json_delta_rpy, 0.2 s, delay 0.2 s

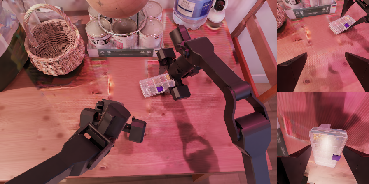R 488 -100 47, 11 36 -93, -95 -25 -21, 64. L 336 63 107, 69 -21 -69, -29 -96 0, 86. Camera 53 17 788, 47 -2 -88, -5 -100 0

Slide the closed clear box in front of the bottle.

{"right": {"position": {"x": -8.3, "y": -63.2, "z": -3.7}, "rotation": {"roll": 0.4, "pitch": -0.1, "yaw": -2.9}, "grip": 0.70}}
